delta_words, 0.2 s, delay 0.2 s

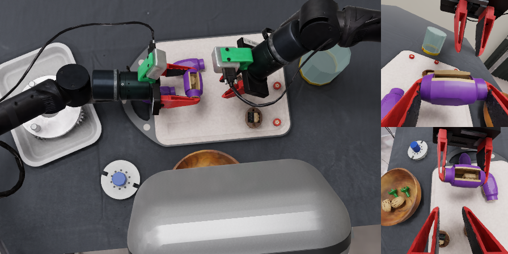R 74 893 233, -60 76 -24, -12 21 97, 28. L 2 926 243, 99 16 3, 9 -38 -92, 67. Camera 1038, 0 99 17, 100 0 0

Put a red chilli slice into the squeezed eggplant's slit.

R right 105 down 59 near 38 tipaway 10 cw 1 tipright 4 close 1 L right 1 near 1 tipaway 12 tipleft 1 close 41
